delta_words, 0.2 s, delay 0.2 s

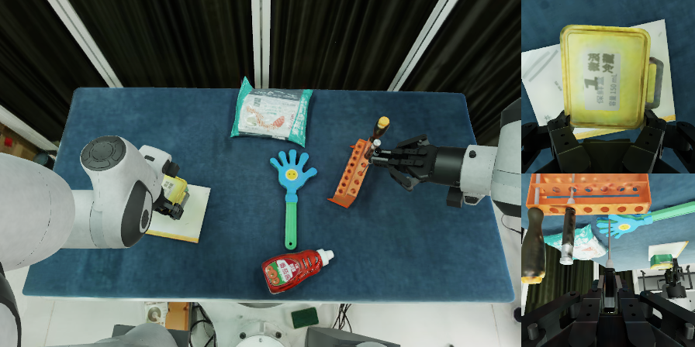R 264 662 302, -77 52 37, -44 -1 -90, 10. L -242 807 229, 0 100 0, 93 0 -37, 67. Camera 866, 0 93 37, 100 0 0

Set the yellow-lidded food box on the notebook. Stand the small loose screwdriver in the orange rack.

R up 2 away 4 tipaway 1 close 10 L right 2 tipaway 0 close 40
